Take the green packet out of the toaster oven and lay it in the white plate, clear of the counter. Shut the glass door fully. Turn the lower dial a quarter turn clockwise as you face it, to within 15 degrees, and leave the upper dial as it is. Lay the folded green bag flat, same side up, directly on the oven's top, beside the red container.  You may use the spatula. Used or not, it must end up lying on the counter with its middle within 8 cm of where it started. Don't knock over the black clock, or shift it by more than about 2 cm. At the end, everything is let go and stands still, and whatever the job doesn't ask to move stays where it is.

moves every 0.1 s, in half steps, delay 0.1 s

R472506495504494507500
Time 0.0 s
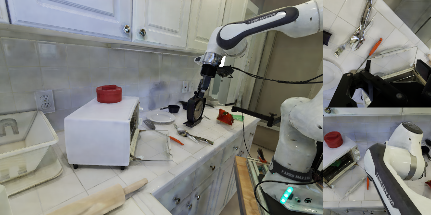C518 R547545437476595479490476404088e656460378

R443512489507488514500
R417518486511484522500
R403522483512480526500
R407522484512480526500
R407522486511480528500
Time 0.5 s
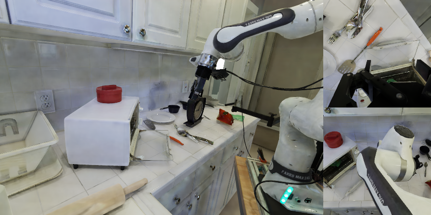C518 R536548435469593482498481402088e653460381

R406520487511478528500
R406520487511478528500
R404520489511478528500
R402522488511480528500
R404522489514480526500
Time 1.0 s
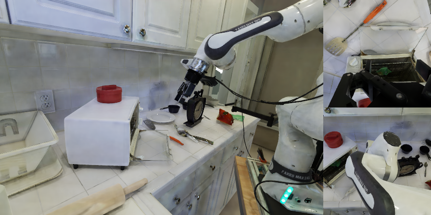C518 R519551431456588484513488402088e646458385

R406528489512486524500
R406530489511490522500
R407532490511494520500
R407536490510500515500
R408542488509506513500
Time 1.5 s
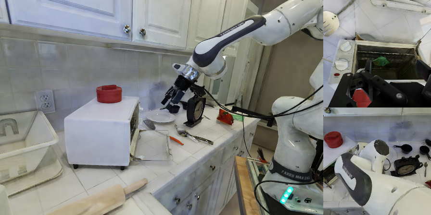C518 R502557426445582485520496402088e634457389

R412544489508510510500
R411548491506514508500
R413548493507514506500
R418544497507514506500
R437530504507510504500
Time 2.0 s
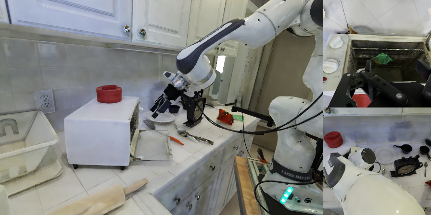C518 R489565420439579489513496401088e617457387

R444522508507506504500
R448514509507504504500
R450510508507504506500
R455510505505502505500
R460510504505502503500
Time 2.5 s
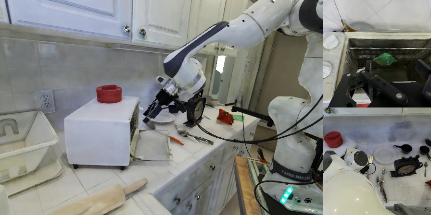C518 R480570419438578493508497400088e605460382

R468506504505500503500
R470504502505500503500
R470502502505500503500
R470502502505498505500
R470502502505498505500
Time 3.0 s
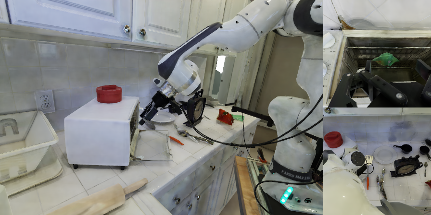C518 R476572419437578494507498400088e600461380

R476500504
R480498505
R484496504
R486494505
R489494503
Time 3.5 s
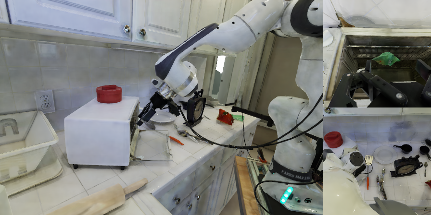C518 R474573419437577495507499400088e598462379

R491494504
R491496504
R495498505
R497500503
hold
